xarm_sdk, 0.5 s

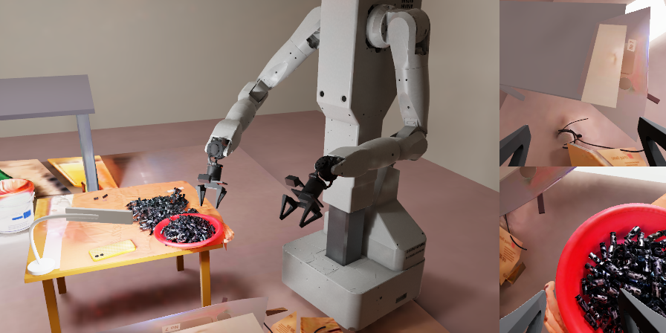R 652 -110 157, 38 29 -88, 61 -79 0, 59. L 589 293 237, 77 9 -63, 1 -99 -13, 89. Base. Camera 1453 1257 885, -55 -76 -34, -81 59 0
right.set_servo_cartesian([651.5, -110.0, 156.7, -180.0, -28.5, 37.3])
right.set_gripper_position(557)
left.set_servo_cartesian([589.2, 293.3, 237.4, -167.9, -50.1, -8.9])
left.set_gripper_position(843)
base.move(0.0, 0.0, 0.0)

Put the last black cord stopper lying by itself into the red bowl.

right.set_servo_cartesian([643.0, -114.5, 162.5, -180.0, -28.0, 37.4])
right.set_gripper_position(563)
base.move(-0.1, -0.1, 0.0)
